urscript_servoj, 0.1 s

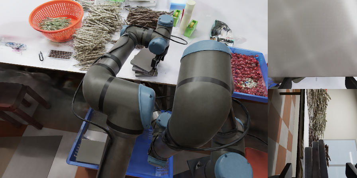R joints -27 -122 -143 -96 -36 90, 499 -92 33, 98 18 1, -1 0 100, 87. L joints -120 -144 -50 -78 89 -75, 638 -224 52, 0 0 -100, 70 -72 -1, 88. Camera 11 48 844, 52 -10 -85, -18 -98 0
servoj([-0.4729, -2.1240, -2.4989, -1.6672, -0.6282, 1.5748]) # right
rq_move(3) # right
servoj([-2.1029, -2.5053, -0.8728, -1.3580, 1.5526, -1.3024]) # left
rq_move(0) # left

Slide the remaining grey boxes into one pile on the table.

rq_move(0) # right
servoj([-2.1014, -2.5522, -0.7847, -1.3952, 1.5481, -1.4926]) # left
